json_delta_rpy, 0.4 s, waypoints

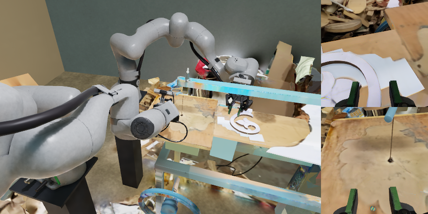R 333 5 104, -2 89 -45, 100 2 -1, 38. L 633 196 44, -18 -86 -48, -98 21 -2, 36. Camera 533 -734 652, -25 79 -56, 95 30 0

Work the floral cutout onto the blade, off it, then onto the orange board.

{"right": {"position": {"x": 0.3, "y": 0.2, "z": 0.2}, "rotation": {"roll": -0.2, "pitch": -0.1, "yaw": 0.1}, "grip": 0.45}, "left": {"position": {"x": -49.4, "y": -3.0, "z": -4.0}, "rotation": {"roll": 4.4, "pitch": 0.3, "yaw": 15.7}, "grip": 0.56}}
